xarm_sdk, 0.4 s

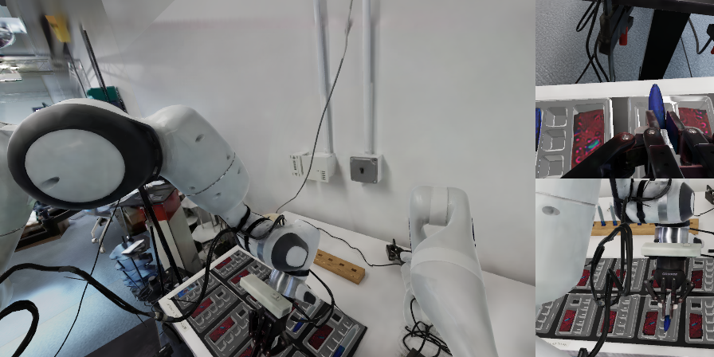R 390 -50 64, -68 -7 -73, -13 99 3, 14. Camera 290 -402 644, 50 80 -34, 81 -57 -16
arm.set_servo_cartesian([389.8, -49.8, 64.3, 177.9, -43.4, -170.9])
arm.set_gripper_position(139)

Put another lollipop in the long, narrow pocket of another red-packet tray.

arm.set_servo_cartesian([397.6, -57.9, 41.9, 179.5, -43.9, -171.9])
arm.set_gripper_position(0)
